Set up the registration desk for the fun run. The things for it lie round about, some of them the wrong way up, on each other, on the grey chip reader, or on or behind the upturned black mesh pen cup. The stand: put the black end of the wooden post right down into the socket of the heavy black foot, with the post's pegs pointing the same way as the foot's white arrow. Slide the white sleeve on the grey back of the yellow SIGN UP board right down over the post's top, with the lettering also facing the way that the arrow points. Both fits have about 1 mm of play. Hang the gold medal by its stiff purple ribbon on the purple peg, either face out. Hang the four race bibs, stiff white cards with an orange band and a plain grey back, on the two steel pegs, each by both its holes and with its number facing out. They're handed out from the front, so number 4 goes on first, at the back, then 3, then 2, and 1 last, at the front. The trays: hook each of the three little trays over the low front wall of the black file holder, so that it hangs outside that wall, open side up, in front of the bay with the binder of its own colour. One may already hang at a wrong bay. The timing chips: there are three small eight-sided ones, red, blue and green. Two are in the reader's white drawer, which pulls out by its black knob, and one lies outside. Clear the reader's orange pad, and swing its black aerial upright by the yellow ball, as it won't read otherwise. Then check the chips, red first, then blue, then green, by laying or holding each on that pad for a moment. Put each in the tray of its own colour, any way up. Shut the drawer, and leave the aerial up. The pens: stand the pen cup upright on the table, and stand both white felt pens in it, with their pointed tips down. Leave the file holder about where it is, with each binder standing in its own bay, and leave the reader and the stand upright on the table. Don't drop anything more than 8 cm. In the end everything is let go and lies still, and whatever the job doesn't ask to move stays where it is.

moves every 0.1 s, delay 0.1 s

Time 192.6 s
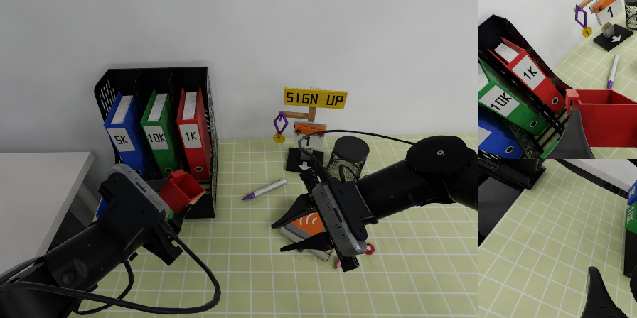C548 R509599295419558492471471591028 L472592312542543580567545441049

R489504497500499501491 L537520485504530493490
R494502497500499501494 L535519477502530490490
R497500497 L529513471500528487490
R497500497 L525509467499527485490
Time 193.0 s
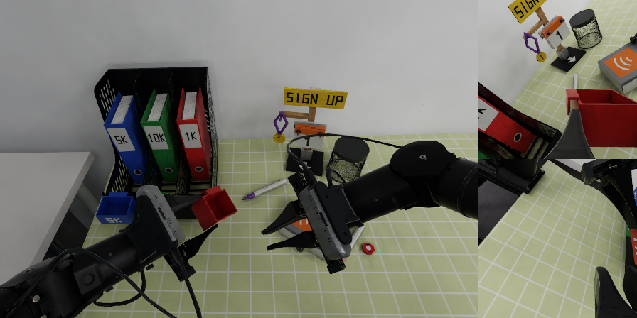C548 R506600295418557492470470590018 L483601307568537563548543423049

R498501497 L518503470498521486490
R498501496 L513499475499516488490
R498500497 L507496483499511491490
R499500497 L505496489499507493490
